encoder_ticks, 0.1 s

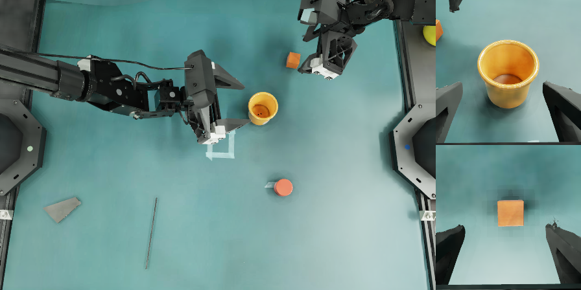R joints -42 -2 45 27 26 -50, 199 -182 59, 8 41 -91, 98 -21 -1, 66. L joints 10 20 35 2 -34 -1, 78 -47 78, 14 -89 -43, -99 -16 2, 66. Camera -137 4 673, 22 -1 -98, 1 -100 1
1565,2029,2556,2354,2340,1476,66,2157,2277,2445,2069,1658,2034,66

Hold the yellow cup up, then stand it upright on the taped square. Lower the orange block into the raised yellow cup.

1564,2072,2543,2375,2323,1450,66,2148,2337,2405,2063,1648,2042,66
